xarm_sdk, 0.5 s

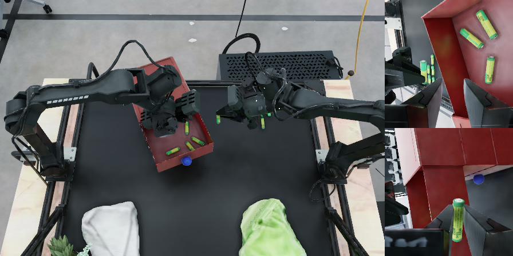R 125 -81 206, 2 88 -47, 0 -47 -88, 9. L 87 22 248, 3 -60 -80, 0 80 -60, 21. Camera -309 -5 1037, 42 1 -91, 1 -100 -1
right.set_servo_cartesian([124.9, -81.1, 205.6, -117.9, -0.6, -0.7])
right.set_gripper_position(99)
left.set_servo_cartesian([86.9, 22.3, 248.4, -143.3, 1.3, -179.3])
left.set_gripper_position(220)

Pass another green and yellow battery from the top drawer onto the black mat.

right.set_servo_cartesian([133.5, -104.6, 187.4, -124.6, -0.6, -0.7])
right.set_gripper_position(0)
left.set_servo_cartesian([87.1, 23.7, 242.1, -146.7, 1.7, -178.8])
left.set_gripper_position(223)
